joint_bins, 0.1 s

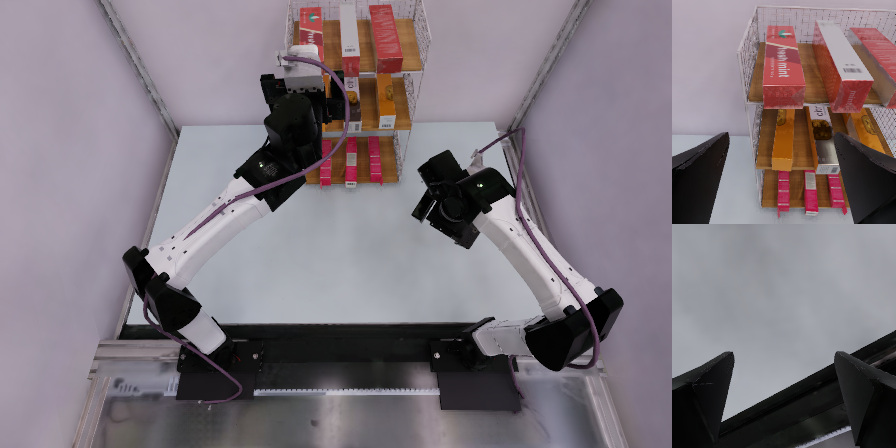R joints 29 76 81 -77 23 61, 240 -217 223, 44 -21 -87, -57 -82 -9, 85. L joints -46 93 100 0 -46 4, 410 69 472, 100 2 10, 2 -100 3, 87. Camera -173 9 947, 50 1 -86, 0 -100 -2

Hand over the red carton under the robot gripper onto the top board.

128 128 128 128 128 128 246 128 128 128 128 129 129 255
